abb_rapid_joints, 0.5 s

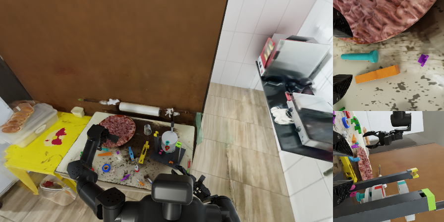R joints 27 -23 15 -113 -25 -12 33, 339 -33 120, 62 78 9, 77 -59 -22, 40. L joints -58 53 -48 -56 -40 -14 -82, 527 549 74, 5 25 -97, -98 19 0, 63. Camera -121 26 1207, 68 1 -73, 4 -100 2
T_ROB_R: MoveAbsJ [27.2,-22.8,14.9,-113.1,-25.3,-12.2,33.0], vmax, fine, tool0;
T_ROB_R: g_MoveTo 39.9;
T_ROB_L: MoveAbsJ [-58.0,52.8,-48.2,-55.6,-40.3,-13.7,-82.1], vmax, fine, tool0;
T_ROB_L: g_MoveTo 62.5;

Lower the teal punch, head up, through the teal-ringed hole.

T_ROB_R: g_MoveTo 39.6;
T_ROB_L: MoveAbsJ [-57.7,52.2,-48.6,-54.4,-40.9,-13.8,-81.1], vmax, fine, tool0;
T_ROB_L: g_MoveTo 52.5;
